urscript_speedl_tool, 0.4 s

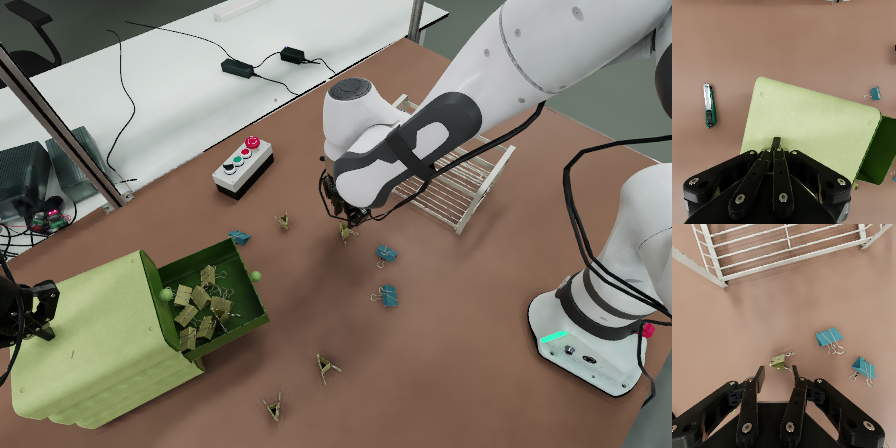R 22 705 497, 1 100 0, 62 -1 -78, 48. L -437 546 173, 1 100 0, 72 -1 69, 0. Camera 780, 0 83 56, 100 0 0

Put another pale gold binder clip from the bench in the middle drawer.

speedl(in_tool([0.002, -0.002, 0.014, 0.00, 0.00, 0.07]), a=5) # right
rq_move(117) # right
speedl(in_tool([0.000, 0.000, 0.000, 0.00, 0.00, 0.00]), a=5) # left
rq_move(255) # left
